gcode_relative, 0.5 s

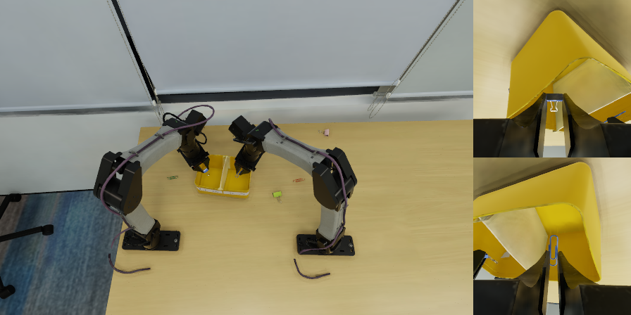R 244 -2 107, 12 17 -98, -47 -86 -21, 9. L 256 138 100, 10 -14 -99, 57 -80 17, 18. Camera -183 5 989, 48 1 -88, 3 -100 0

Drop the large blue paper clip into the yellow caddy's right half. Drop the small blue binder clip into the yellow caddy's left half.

T1 G91 G1 X0.3 Y-0.1 Z-1.0 A-0.1 B0.2 C-0.2 S21.7
T2 G91 G1 X-0.7 Y0.1 Z-0.2 A0.1 B0.1 C0.0 S31.1
